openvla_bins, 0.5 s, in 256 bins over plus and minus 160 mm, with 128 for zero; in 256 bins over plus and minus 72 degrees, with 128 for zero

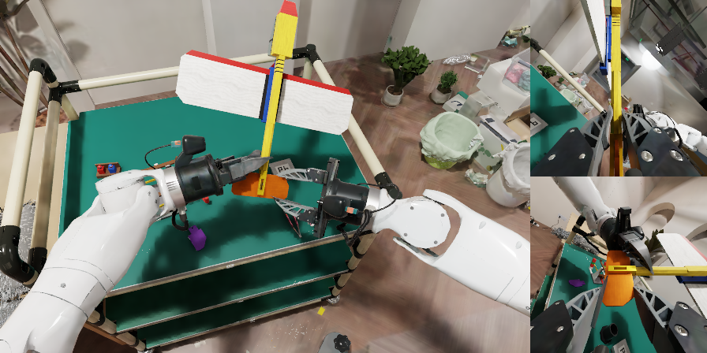R 26 22 657, -92 -20 33, 18 -98 -10, 46. L -5 -28 647, 93 -29 22, 27 14 -95, 15. Camera 767, 1 -58 -82

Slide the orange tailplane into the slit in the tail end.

130 118 127 128 128 128 1 128 128 128 128 128 128 0
